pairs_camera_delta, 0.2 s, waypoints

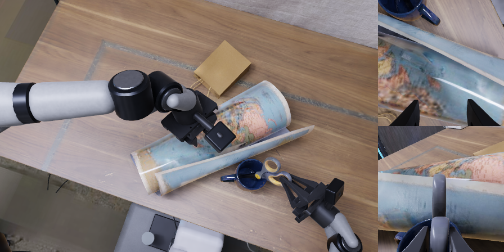R 238 129 787, -69 -65 32, 72 -52 46, 15. L 23 24 701, 26 54 80, -72 66 -22, 33. Camera 966, 0 -29 -96

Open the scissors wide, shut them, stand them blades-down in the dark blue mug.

R: position x=+0 y=+0 z=+0 rotation rx=+0.1 ry=+0.0 rz=-0.3 grip=+25 | L: position x=+19 y=+16 z=+13 rotation rx=-0.2 ry=-0.1 rz=-0.7 grip=+1
